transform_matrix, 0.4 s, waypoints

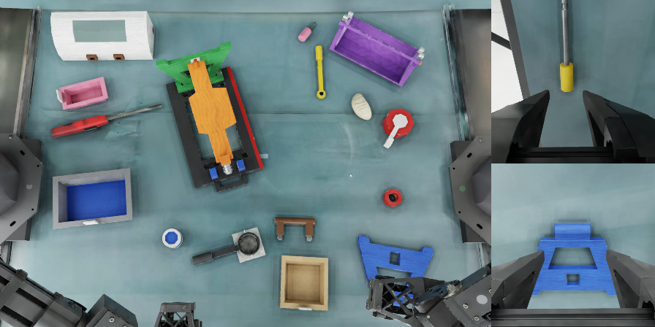R -189 -248 65, -2 1 -100, 17 99 0, 57. L -266 90 56, 0 -8 -100, 100 1 0, 31. Camera -155 2 783, 26 0 -97, 1 -100 0
right matrix: -0.986 0.165 -0.023 -0.189 0.165 0.986 0.006 -0.248 0.024 0.002 -1.000 0.065; gripper: 0.057
left matrix: -0.009 1.000 0.004 -0.266 0.997 0.010 -0.080 0.090 -0.080 0.003 -0.997 0.056; gripper: 0.031

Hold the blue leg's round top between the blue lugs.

right matrix: -0.986 0.167 -0.025 -0.192 0.167 0.986 0.004 -0.249 0.025 0.000 -1.000 0.049
left matrix: -0.010 1.000 0.005 -0.266 0.997 0.010 -0.079 0.090 -0.079 0.004 -0.997 0.056; gripper: 0.032
